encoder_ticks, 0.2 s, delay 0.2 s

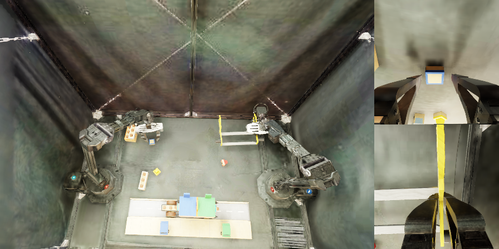R joints -69 -12 41 -7 44 22, 300 -367 96, 30 2 -96, 7 -100 0, 5. L joints 54 19 18 -12 63 -39, 259 229 24, -25 -5 -97, 17 -99 0, 50. Camera -224 7 1240, 44 1 -90, 3 -100 0
1265,1909,2519,1972,2552,2297,5,2666,2261,2256,1907,2770,1603,50

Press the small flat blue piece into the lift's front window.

1260,1847,2406,1992,2714,2266,0,2666,2262,2256,1907,2771,1603,0
